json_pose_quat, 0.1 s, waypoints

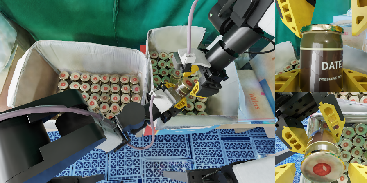R 268 -173 514, -14 38 -92, 99 5 -13, 63. L 260 -146 460, 52 -85 5, -85 -52 -7, 47. Camera 53 5 888, 46 -5 -89, -5 -100 3
{"right": {"position": [0.268, -0.173, 0.514], "rotation": [0.185, -0.682, -0.702, -0.088], "gripper": 0.063}, "left": {"position": [0.260, -0.146, 0.460], "rotation": [0.333, 0.589, -0.356, 0.644], "gripper": 0.047}}

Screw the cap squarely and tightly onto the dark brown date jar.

{"right": {"position": [0.269, -0.175, 0.522], "rotation": [0.183, -0.678, -0.706, -0.092], "gripper": 0.064}, "left": {"rotation": [0.333, 0.592, -0.356, 0.642], "gripper": 0.002}}
